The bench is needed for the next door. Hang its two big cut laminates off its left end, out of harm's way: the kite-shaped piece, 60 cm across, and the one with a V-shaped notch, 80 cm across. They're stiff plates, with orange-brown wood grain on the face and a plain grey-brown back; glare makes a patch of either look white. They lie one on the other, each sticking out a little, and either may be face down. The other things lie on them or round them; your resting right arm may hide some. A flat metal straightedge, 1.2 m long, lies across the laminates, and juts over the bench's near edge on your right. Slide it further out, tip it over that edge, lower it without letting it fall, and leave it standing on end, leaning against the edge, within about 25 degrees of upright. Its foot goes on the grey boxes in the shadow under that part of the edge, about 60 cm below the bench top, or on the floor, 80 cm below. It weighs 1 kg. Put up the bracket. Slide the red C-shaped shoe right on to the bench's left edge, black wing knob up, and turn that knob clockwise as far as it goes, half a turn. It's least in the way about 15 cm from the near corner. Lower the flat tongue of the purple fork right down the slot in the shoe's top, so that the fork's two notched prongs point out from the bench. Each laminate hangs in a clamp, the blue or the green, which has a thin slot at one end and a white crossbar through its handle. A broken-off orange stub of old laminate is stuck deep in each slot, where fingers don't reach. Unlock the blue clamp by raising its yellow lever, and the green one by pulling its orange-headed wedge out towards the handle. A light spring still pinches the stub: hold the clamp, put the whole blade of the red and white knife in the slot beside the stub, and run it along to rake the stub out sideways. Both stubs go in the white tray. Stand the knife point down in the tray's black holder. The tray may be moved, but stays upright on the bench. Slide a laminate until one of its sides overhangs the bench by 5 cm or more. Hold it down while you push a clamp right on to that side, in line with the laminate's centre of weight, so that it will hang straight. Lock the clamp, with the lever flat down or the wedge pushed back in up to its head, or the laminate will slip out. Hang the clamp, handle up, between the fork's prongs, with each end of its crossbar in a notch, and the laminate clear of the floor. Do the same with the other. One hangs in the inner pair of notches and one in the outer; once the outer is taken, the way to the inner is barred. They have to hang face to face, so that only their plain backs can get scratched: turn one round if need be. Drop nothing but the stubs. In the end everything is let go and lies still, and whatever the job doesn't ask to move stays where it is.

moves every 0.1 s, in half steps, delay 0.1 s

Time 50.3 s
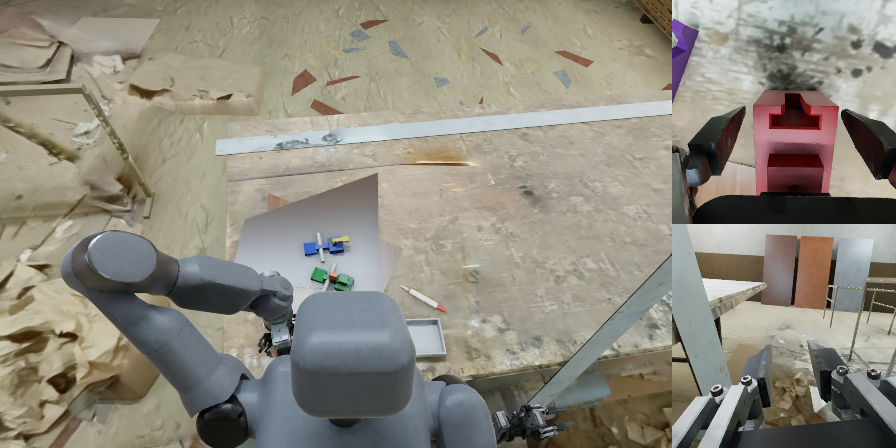C555 R676781289599500515515482403033e584731205 L474771327505599485405500469081e411630322

R506450498
R504462499
R504464499
R504464499
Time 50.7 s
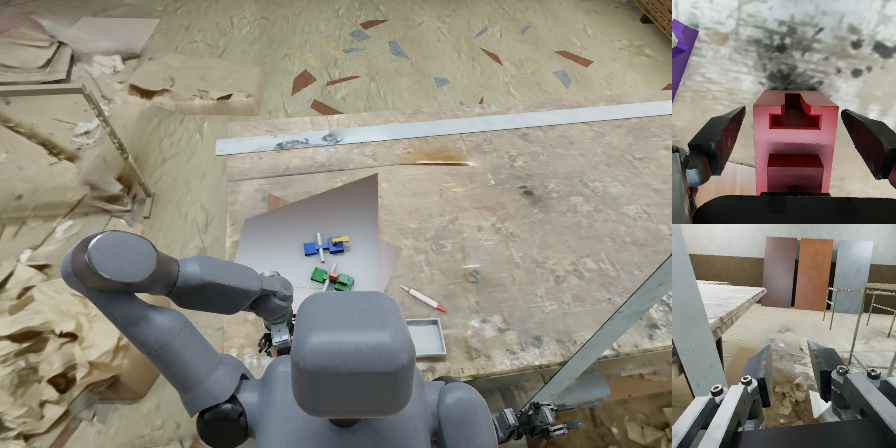C555 R676772290599499515515482403033e585726202 L474771327505599485405500469081e411630322

R503470497
R503478497
R504482499
R504484499
